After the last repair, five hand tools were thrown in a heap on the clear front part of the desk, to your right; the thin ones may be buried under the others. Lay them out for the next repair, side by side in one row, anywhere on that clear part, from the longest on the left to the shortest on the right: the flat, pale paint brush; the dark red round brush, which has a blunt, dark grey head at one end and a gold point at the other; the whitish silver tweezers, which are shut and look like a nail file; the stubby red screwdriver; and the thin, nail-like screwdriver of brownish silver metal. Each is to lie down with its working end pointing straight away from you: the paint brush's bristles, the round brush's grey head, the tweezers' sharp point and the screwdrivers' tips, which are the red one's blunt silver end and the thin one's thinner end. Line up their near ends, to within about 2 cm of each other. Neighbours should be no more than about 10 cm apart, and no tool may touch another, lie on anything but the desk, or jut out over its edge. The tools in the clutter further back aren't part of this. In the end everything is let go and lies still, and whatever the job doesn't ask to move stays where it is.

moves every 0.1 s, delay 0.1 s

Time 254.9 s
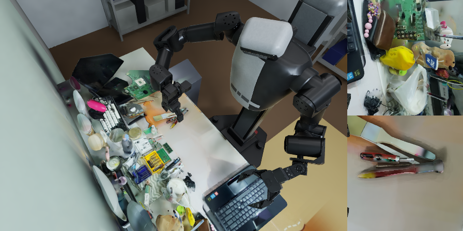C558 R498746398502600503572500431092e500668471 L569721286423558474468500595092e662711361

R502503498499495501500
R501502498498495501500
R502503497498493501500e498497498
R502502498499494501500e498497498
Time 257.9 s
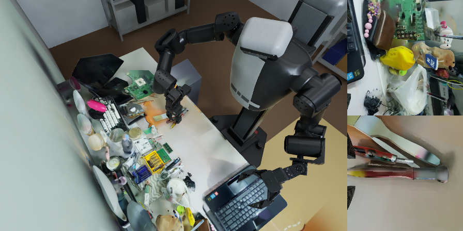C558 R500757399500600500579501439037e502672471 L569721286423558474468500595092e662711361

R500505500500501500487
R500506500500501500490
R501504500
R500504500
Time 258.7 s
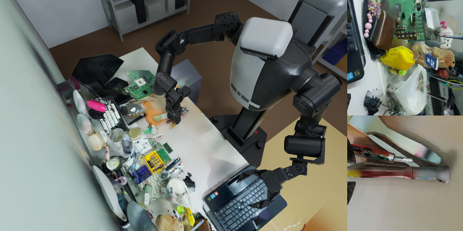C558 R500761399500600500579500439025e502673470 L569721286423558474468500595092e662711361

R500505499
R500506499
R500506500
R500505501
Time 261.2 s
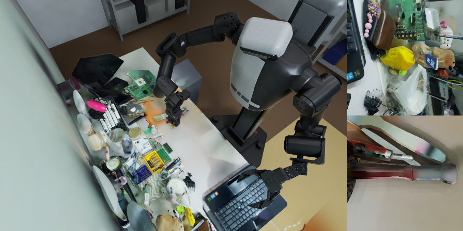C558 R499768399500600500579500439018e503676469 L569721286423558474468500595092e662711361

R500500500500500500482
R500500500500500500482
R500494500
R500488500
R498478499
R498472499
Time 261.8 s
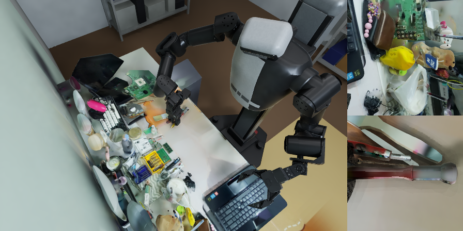C558 R500765399501600501579500439018e503675470 L569721286423558474468500595092e662711361

R497472498
R497474498
R497485498
R498494498
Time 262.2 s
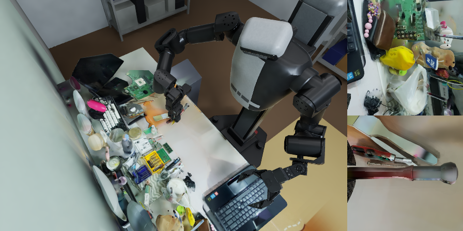C558 R500755399501600500579500439018e502671471 L569721286423558474468500595092e662711361

hold
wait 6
R504500499500494500490
R508500498500488500490
R511501495500483500490
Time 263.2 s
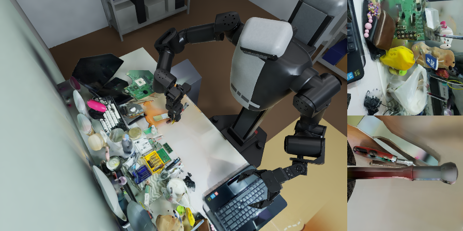C558 R501754399500600500584500445018e501671470 L569721286423558474468500595092e662711361

R510501495500481500490
R511500495500480500490
R510499495500480500490
R511500494499480500490
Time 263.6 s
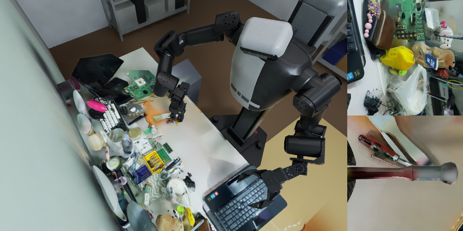C558 R505754398500600501595501468018e501671465 L569721286423558474468500595092e662711361

R510500494499481500490
R512499494500481500490e496494486
R512500494500480500490e495490486
R509498495500479501490
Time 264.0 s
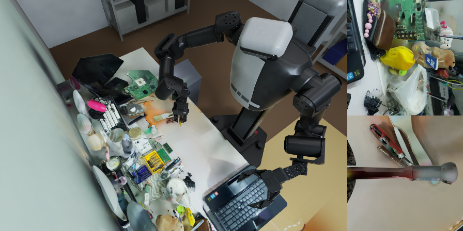C558 R509755396500600500600500495018e500671459 L569721286423558474468500595092e662711361

R510499496500480500490
R511499496500479500490
R510498496500479501490
R511498496500479501490
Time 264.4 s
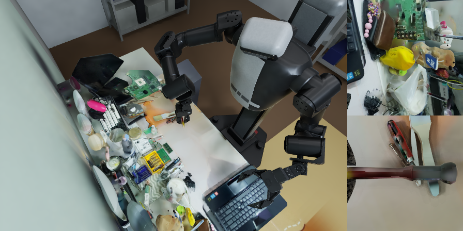C558 R513755394500600500597500523018e497664455 L569721286423558474468500595092e662711361

R511499497500479501490
R511499497500479500490e493470489
R511499497501479500490e492462486
R506499500501479502490
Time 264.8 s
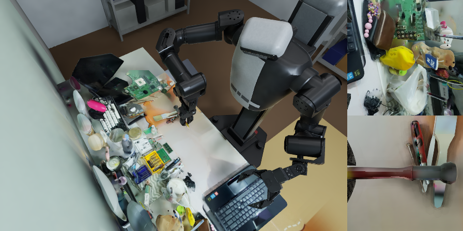C558 R518754392501600499587500550018e495656452 L569721286423558474468500595092e662711361

R508500500501479502490
R509500500501479501490
R510500499501479501490e500471484
R508500500501480501490e501472484
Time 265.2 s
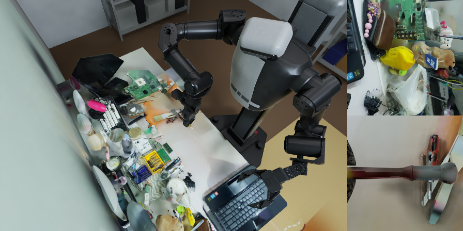C558 R523754390500600499566500575018e494644446 L569721286423558474468500595092e662711361

R507500499501480501490
R507500499501480501490
R509500499501480501490
R509500499501480501490
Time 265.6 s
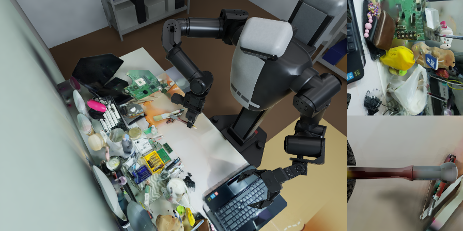C558 R527754389500600499542501591018e495636440 L569721286423558474468500595092e662711361

R509500499501480501490
R508500499501480501490
R508500499500480500490
R508501499500480500490
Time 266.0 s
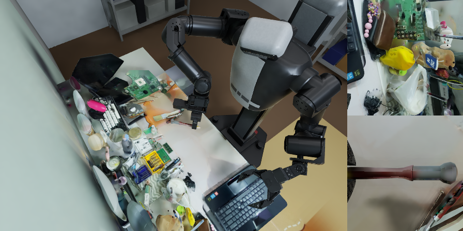C558 R531754388500600499517501598018e497630435 L569721286423558474468500595092e662711361

R507501499501480501490
R508501498501480501490
R507501497501480501490
R507501498501480501490
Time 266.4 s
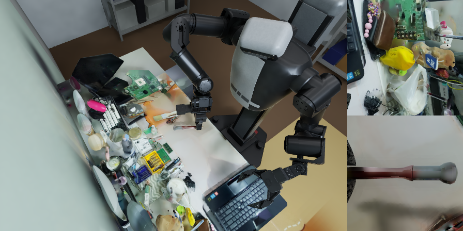C558 R535754387501600500488500599018e500625430 L569721286423558474468500595092e662711361

R507501497500480501490
R507502497500481501490
R507502497500481501490
R507503497500480501490
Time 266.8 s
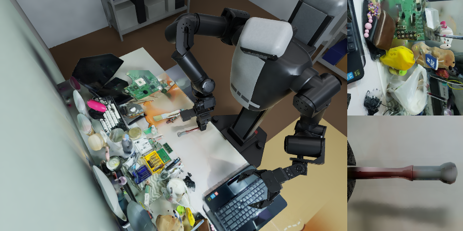C558 R540755385501600500458501591018e504621424 L569721286423558474468500595092e662711361

R506504497500480501490e515490479
R507506497500487501490e513495480
R507506496500494502490
R506512497
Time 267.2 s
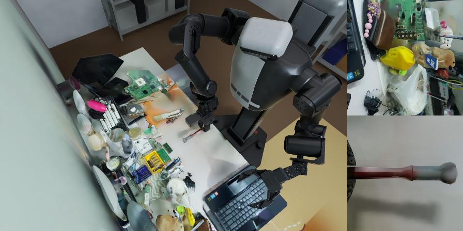C558 R542757384500600500442500581018e507619418 L569721286423558474468500595092e662711361

R505515498
R502515499
R502513499
R501510499
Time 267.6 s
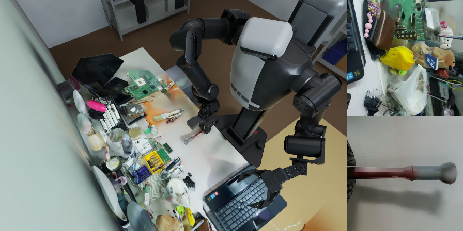C558 R544762384499600500441500581018e508624415 L569721286423558474468500595092e662711361

R501508500
R500507500
R500507499
R500507499
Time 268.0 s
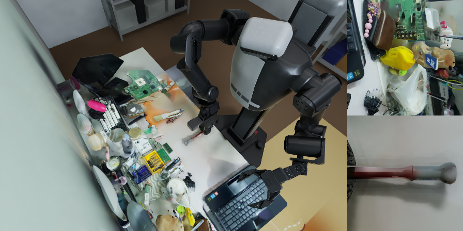C558 R544764384499600500441500580018e509626414 L569721286423558474468500595092e662711361

R500506500
R500506500
R499504499500500500514
R500502499500500500510
